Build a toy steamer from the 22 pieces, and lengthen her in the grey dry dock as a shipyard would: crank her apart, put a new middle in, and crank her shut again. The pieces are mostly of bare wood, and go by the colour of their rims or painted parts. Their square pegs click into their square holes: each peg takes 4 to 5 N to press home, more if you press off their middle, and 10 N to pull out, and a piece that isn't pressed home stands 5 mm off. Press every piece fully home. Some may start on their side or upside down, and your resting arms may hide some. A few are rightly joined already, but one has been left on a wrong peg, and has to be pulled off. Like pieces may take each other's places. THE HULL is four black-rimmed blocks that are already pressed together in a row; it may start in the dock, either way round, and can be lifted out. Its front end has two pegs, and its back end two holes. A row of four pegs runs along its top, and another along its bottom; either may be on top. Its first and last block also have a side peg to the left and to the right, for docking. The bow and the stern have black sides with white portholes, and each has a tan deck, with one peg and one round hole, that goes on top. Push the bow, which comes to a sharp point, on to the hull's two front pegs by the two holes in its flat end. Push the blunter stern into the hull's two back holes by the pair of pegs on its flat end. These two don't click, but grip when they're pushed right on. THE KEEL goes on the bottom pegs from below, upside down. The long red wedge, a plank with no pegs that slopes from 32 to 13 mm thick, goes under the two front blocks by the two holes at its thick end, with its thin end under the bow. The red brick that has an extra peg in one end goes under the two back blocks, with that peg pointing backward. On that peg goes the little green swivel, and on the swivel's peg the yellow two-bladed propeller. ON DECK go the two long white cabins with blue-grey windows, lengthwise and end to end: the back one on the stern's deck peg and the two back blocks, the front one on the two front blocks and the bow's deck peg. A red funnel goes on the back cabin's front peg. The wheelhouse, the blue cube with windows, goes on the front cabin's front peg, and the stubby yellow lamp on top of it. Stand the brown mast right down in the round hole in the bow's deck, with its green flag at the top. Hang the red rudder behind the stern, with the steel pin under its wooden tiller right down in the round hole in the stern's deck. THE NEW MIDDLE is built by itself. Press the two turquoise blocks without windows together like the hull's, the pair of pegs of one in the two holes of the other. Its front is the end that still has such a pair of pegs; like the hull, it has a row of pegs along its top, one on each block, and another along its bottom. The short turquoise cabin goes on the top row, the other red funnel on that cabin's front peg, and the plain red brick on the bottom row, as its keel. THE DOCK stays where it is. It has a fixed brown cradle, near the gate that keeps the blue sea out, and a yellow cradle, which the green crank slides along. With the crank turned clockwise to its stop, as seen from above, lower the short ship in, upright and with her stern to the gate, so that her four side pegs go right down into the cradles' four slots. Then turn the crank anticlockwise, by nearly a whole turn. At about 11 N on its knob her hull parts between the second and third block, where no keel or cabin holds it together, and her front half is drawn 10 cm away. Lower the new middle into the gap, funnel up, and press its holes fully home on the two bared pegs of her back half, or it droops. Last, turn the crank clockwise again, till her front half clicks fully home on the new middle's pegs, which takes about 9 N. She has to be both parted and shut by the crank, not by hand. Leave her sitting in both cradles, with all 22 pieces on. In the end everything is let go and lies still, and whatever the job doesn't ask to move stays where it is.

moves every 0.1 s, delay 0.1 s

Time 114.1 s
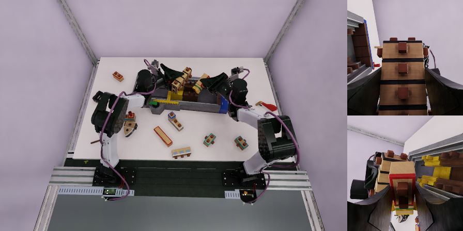C561 R527685397443508582536592517031 L504687408584499554504400492063

R469503465493485525490 L497495504502495499490
R473507468493486523490 L497495504502495499490
R481504476494490517490 L497495504502495499490
R484500480496492514490 L497495504502495499490
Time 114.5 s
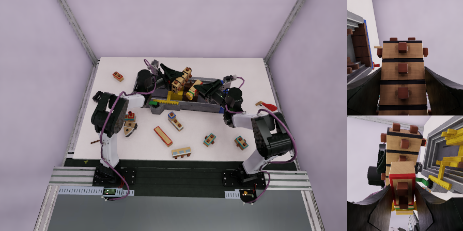C561 R519688390433501574514598512031 L504687408584499554504400492063

R484497484498493512490 L497495504502495499490
R487500487498494509490 L497495504502495499490
R487505491497496506490 L497496504502496499490
R490505495497497504490 L498497503502497499490
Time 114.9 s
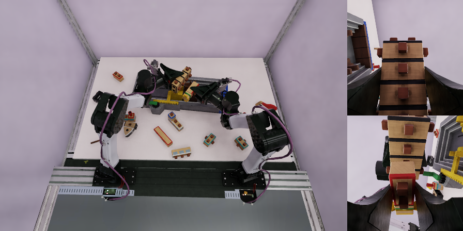C561 R515687388430495571505599512031 L503686408583498556503400491063

R490503497498498503490 L498498502
R490503499
R491500502
R491497504
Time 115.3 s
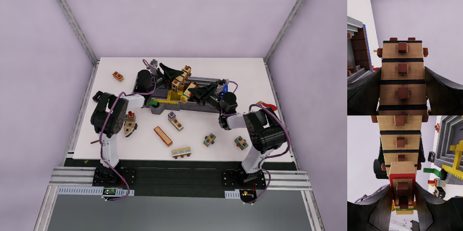C561 R512689387428496569503600509031 L503686409582497557503401490063

R492495507
R494496506
R496497505
R497497503
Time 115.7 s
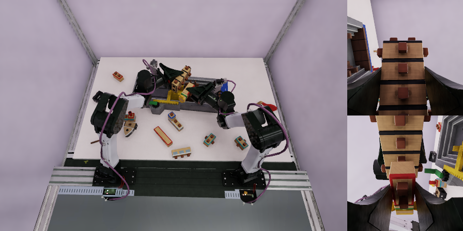C561 R510688388428495569503599510031 L503686409582497557503401490063

R498498503
R498498502
R498498502
R498498502
R498498502
R498498502
R498499502
R499499502
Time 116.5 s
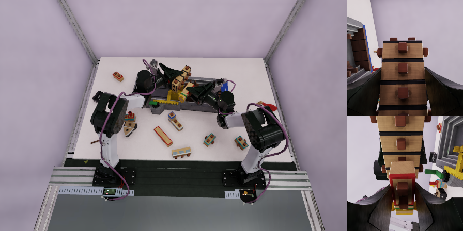C561 R510688388428494569502599510031 L503686409582497557503401490063

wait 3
L503501499
L505502498500499500490
L505502499
L505502498
